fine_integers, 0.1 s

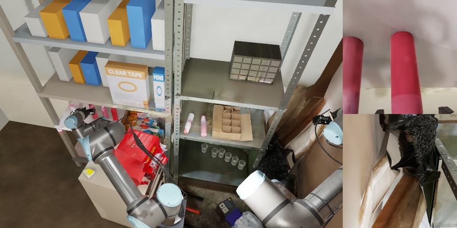R 375 -373 418, 49 -2 -87, 3 100 0, 88. L 623 1014 17, 86 10 -50, -11 99 0, 59. Camera -478 212 1297, 67 12 -74, 17 -98 0
37457,-37297,41789,448,26249,-141,8758,62326,101360,1730,-1185,20956,731,5915

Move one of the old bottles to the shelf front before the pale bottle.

37457,-37297,41790,449,26249,-141,8760,62597,101002,1243,-1088,20978,652,5964
